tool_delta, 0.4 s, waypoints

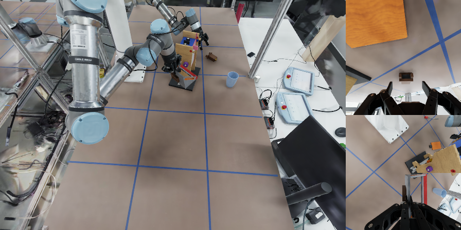R 11 691 796, 22 95 20, 72 -30 62, 7. L 282 937 1385, 47 77 -44, 69 0 73, 86. Camera 1008, 0 82 58, 100 0 0

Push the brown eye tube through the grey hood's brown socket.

R500500500500500500493 L499502568500500500499
